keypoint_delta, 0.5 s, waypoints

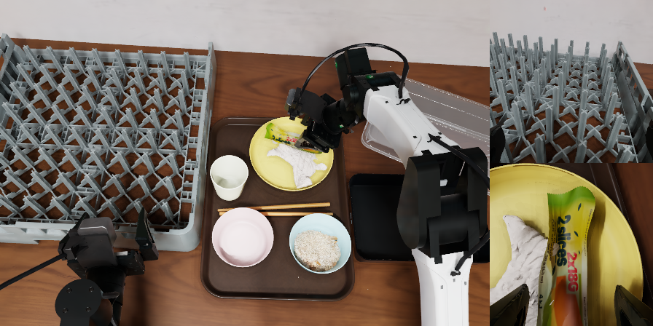R 137 794 478, -50 85 15, 30 0 95, 55. L -208 670 240, -6 15 99, 100 -7 7, 91. Camera 846, 1 89 46, 100 -1 0

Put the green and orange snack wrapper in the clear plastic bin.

R498526497503500498500504489 L500500500
